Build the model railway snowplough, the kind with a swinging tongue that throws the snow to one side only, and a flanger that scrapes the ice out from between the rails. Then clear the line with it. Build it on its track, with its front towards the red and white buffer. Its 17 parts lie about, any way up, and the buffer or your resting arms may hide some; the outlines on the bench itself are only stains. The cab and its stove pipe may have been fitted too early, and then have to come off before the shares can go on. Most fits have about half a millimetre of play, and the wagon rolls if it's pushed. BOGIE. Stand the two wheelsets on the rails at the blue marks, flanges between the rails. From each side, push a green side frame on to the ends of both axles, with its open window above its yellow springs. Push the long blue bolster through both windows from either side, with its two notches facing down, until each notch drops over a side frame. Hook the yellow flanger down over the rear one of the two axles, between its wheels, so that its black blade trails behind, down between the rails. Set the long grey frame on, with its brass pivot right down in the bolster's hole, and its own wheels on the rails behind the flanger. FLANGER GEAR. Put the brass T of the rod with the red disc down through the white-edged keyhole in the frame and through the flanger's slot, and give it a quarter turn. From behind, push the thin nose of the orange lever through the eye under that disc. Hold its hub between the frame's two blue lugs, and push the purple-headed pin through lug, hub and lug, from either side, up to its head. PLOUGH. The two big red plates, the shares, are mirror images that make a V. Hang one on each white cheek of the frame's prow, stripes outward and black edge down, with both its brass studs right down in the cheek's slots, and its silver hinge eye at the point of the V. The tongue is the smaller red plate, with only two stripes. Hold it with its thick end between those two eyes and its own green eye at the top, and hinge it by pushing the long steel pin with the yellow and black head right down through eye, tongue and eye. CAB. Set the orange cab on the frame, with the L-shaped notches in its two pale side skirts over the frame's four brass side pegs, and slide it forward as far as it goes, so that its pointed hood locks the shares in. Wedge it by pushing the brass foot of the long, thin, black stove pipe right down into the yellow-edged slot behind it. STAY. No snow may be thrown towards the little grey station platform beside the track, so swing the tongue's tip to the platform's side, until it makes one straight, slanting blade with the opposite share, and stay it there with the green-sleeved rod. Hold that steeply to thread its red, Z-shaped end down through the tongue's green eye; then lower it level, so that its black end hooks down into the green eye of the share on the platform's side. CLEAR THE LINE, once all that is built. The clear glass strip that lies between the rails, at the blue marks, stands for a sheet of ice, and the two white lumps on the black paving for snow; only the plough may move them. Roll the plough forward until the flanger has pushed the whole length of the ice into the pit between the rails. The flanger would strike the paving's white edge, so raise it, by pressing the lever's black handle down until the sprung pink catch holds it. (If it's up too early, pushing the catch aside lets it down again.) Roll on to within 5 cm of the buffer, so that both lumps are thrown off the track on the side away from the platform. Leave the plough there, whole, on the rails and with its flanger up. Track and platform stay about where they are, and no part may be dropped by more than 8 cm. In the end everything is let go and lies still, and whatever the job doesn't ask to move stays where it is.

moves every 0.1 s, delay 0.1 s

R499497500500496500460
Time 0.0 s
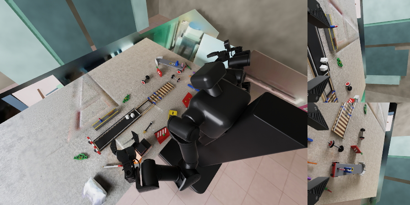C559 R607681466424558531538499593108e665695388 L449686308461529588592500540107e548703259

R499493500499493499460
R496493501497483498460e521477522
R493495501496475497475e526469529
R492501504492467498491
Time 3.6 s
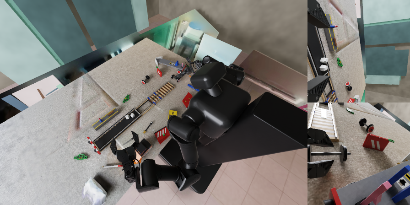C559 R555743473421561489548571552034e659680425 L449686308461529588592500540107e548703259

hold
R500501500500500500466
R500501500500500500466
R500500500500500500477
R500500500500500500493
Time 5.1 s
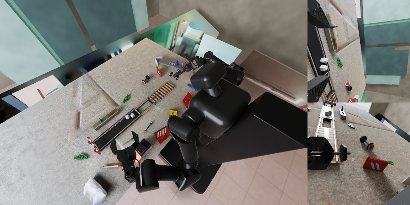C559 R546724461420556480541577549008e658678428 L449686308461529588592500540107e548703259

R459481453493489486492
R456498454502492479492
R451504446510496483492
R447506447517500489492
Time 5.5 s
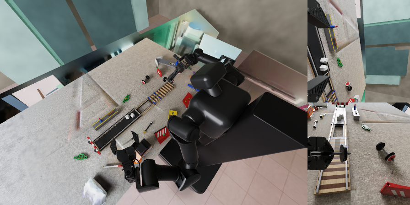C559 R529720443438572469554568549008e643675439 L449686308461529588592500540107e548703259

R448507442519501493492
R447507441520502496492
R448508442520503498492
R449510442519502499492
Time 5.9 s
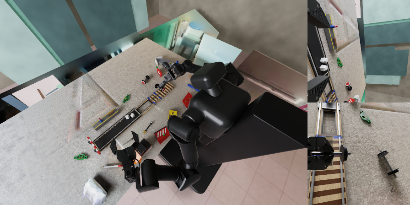C559 R509726425447585497566542563008e623688434 L449686308461529588592500540107e548703259

R458512451515501500492
R467514460512501500492
R481515478507501500492
R490512485503500500492e490500496
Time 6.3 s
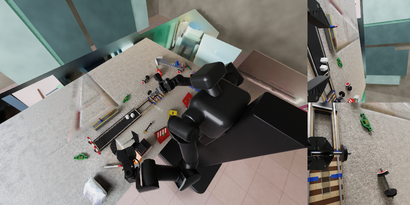C559 R493731408448584518568527568008e603698422 L449686308461529588592500540107e548703259

R497507497e496497503
R499502498
hold
hold
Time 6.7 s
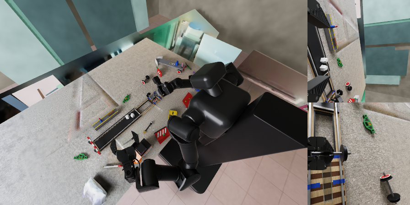C559 R491734406449584520569526568008e601698421 L449686308461529588592500540107e548703259

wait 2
R501502501
R502504500
R502509499
R501512498
R501513499
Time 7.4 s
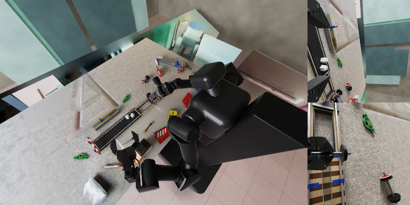C559 R491735406448583520568526568008e602698421 L449686308461529588592500540107e548703259

R502512500e503498504
R502507499e502498504
R502504500
R503504499
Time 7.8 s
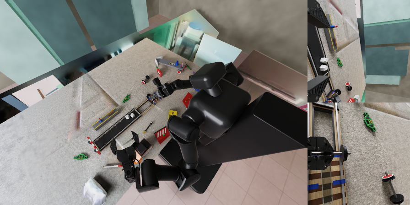C559 R491738406448583520568527568008e602698421 L449686308461529588592500540107e548703259

R503504499
R503504499
R503504499
R503504499
R502504499
R502503499
R502503500
R502503500
R502503500
R502503500
R502503500
R502503500
R502502500
R502502500
R502502500
R502502500
R501502500
R501502500
R501502500
R501502500
R502502500499500499514
R502501500499500499514
R500499501500500500511
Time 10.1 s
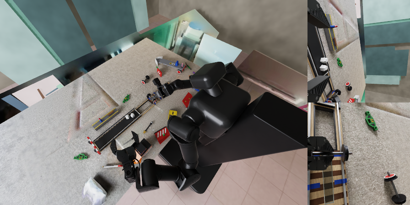C559 R492739406449584519569526568013e603698421 L449686308461529588592500540107e548703259

R497495499500500502505
R497495499
R498497499
R498498500
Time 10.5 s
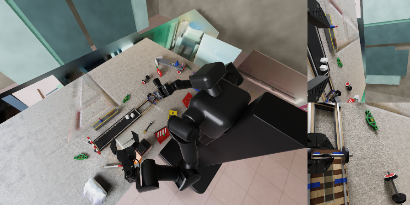C559 R492739406449584520569526568021e603698421 L449686308461529588592500540107e548703259

hold
hold
hold
hold
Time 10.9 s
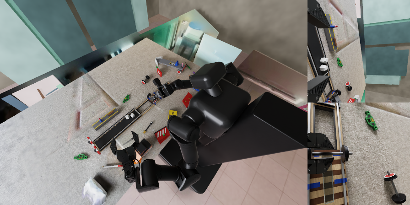C559 R492739406449584520569526568021e603698421 L449686308461529588592500540107e548703259

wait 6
R500500500500500500478
R500500500500500500478
R500500500500500500487
R500501500500500500492
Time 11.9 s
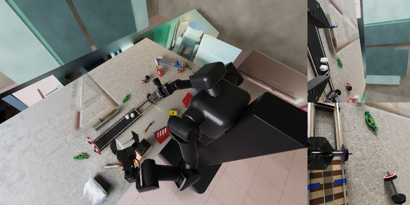C559 R492739406449584520569526568008e603698421 L449686308461529588592500540107e548703259

R500501500500500500492
R500501500500500500492
R501500499498499498492
R503499498496498496492
R502501500498499497492
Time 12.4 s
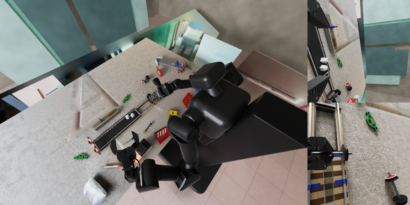C559 R492739405450585517568527568008e602697422 L449686308461529588592500540107e548703259

R500502502
hold
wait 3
R500501500500500500514
R500500500500500500514
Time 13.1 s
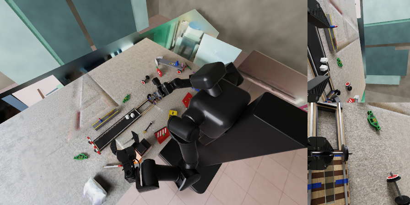C559 R492739405451586516568526568009e602697422 L449686308461529588592500540107e548703259

R501500500500500500512
R501500500500500500505
hold
hold
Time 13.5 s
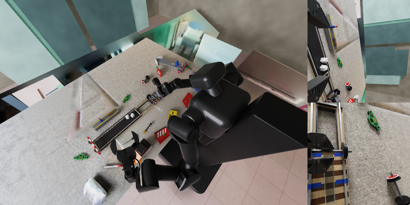C559 R492739405451586516568526568021e602697422 L449686308461529588592500540107e548703259

hold
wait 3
R503495499500500500540
R505490498500500500540
R510481496500500500530
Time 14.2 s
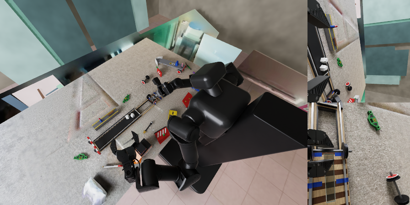C559 R493738405451586516568526568040e602697422 L449686308461529588592500540107e548703259

R515474495500500500512
R516469495
R516468495500499501500
R504478510502491512500e530485525
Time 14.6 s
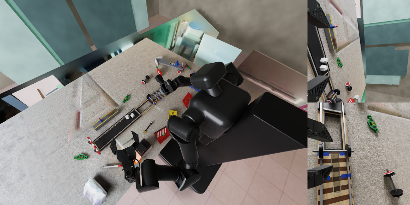C559 R500727403451586516568526568060e606695425 L449686308461529588592500540107e548703259

R493487526504483522500e554477535
R494500543510480523500
R492505540511480522500
R499509527508487513500
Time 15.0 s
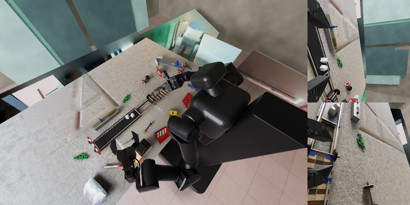C559 R495721412424564505538537585060e623688435 L449686308461529588592500540107e548703259

R499509530512485512500
R496503520510487510500
R500508534515484511500
R494499535526472512500
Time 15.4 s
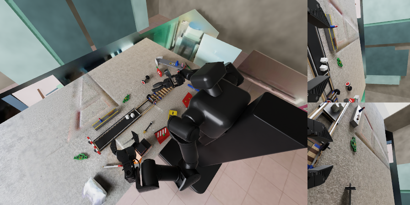C559 R493722423412548496511527596060e634681439 L449686308461529588592500540107e548703259

R500503549537470505500e501481513
R496493547538471495500e485478518
R495489544537475487500
R487485545537477480500
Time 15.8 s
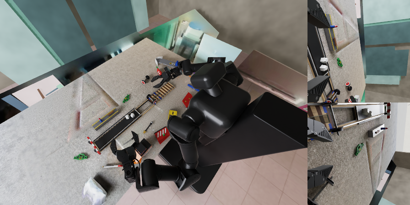C559 R493723438419555480465480591060e631673444 L449686308461529588592500540107e548703259

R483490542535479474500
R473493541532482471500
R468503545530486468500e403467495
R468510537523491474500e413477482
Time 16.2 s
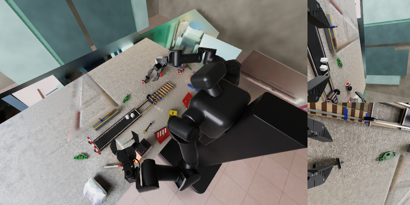C559 R488724457454589496428466561060e606660450 L449686308461529588592500540107e548703259

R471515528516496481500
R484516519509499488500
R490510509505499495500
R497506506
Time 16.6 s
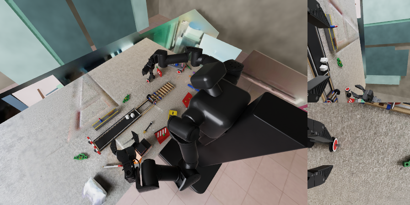C559 R478730466476596512417474549060e580654443 L449686308461529588592500540107e548703259

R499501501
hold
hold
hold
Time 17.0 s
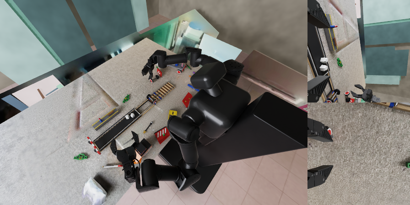C559 R478731467477597513417474549060e578654442 L449686308461529588592500540107e548703259

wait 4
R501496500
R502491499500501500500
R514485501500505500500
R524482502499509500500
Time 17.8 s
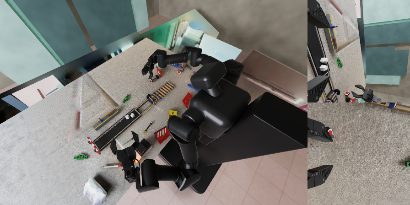C559 R479728467478597514417474550060e580654443 L449686308461529588592500540107e548703259

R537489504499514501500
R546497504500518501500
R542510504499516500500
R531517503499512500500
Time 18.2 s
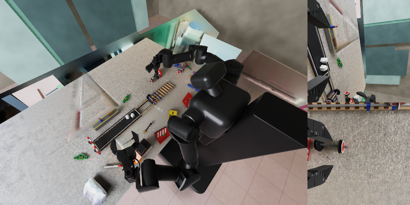C559 R495724469481596519431473567060e590654448 L449686308461529588592500540107e548703259

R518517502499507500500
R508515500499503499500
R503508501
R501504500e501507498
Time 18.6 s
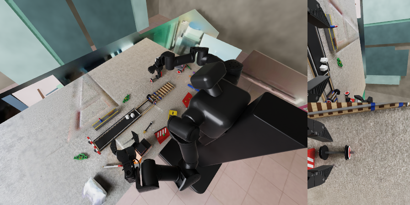C559 R501730470483596520437474573060e593657449 L449686308461529588592500540107e548703259

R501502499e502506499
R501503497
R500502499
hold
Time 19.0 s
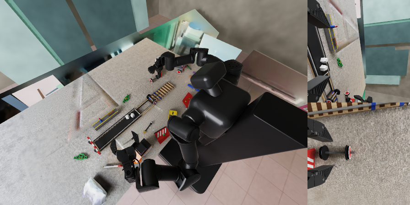C559 R501730470483597520437474573060e593658448 L449686308461529588592500540107e548703259

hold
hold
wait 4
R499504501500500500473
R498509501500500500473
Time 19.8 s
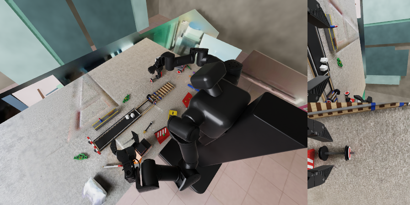C559 R501731470483597519437474573057e593659448 L449686308461529588592500540107e548703259

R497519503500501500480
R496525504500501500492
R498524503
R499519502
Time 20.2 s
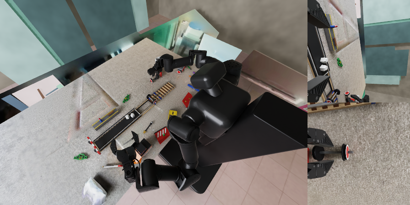C559 R499738472483596520438474574034e592662446 L449686308461529588592500540107e548703259

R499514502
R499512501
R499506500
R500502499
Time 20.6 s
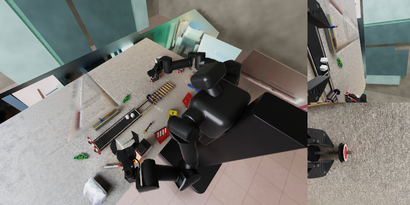C559 R499744473483597520438474574034e591664445 L449686308461529588592500540107e548703259

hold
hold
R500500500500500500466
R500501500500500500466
